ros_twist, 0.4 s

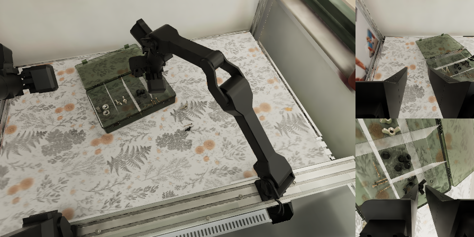R 482 -26 83, 32 18 -93, 95 -5 32, 10. L 352 300 282, 74 -1 -67, -2 -100 -1, 35. Camera -119 7 716, 52 -12 -84, -23 -97 0

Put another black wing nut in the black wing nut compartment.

right_twist: {linear: {x: 0.000, y: -0.001, z: -0.043}, angular: {x: 0.00, y: 0.00, z: 0.00}}
right_gripper: {position: 0.000}
left_twist: {linear: {x: 0.000, y: 0.000, z: 0.000}, angular: {x: 0.00, y: 0.00, z: 0.00}}
left_gripper: {position: 0.035}
